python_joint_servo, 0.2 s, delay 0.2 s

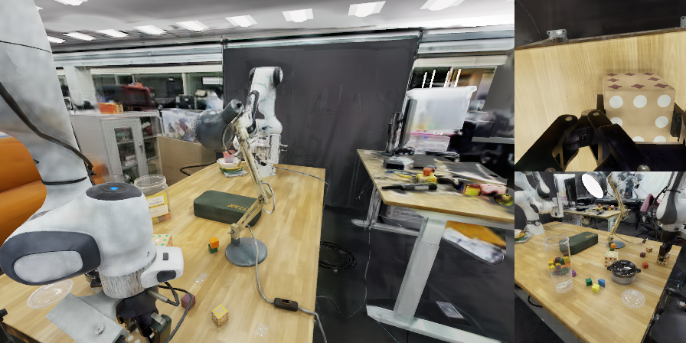R joints -21 25 2 -154 18 179 -45, 347 -151 36, -1 1 -100, -9 100 1, 54. Camera 200 -494 515, 82 47 -32, 50 -86 2
arm.servo_j([-0.375, 0.439, 0.027, -2.691, 0.306, 3.128, -0.778])
arm.gripper.move(0.054)

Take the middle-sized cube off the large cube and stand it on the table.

arm.servo_j([-0.378, 0.457, 0.030, -2.686, 0.306, 3.141, -0.782])
arm.gripper.move(0.022)
